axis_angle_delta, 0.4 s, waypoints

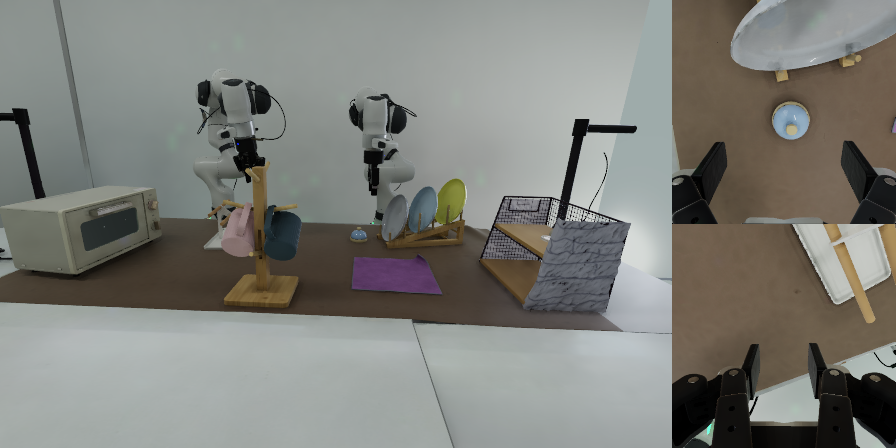R 377 -141 228, -19 8 -98, -46 -89 2, 40. L 345 310 185, 0 2 -100, 100 4 0, 88. Camera 1608 226 425, -96 -4 -28, -5 100 2

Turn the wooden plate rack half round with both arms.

right position: 1.1 11.3 0.5; rotation: 0.32 0.34 -0.88 28.9; gripper: 3.9
left position: -1.1 5.2 5.1; rotation: -0.03 -0.02 1.00 23.5
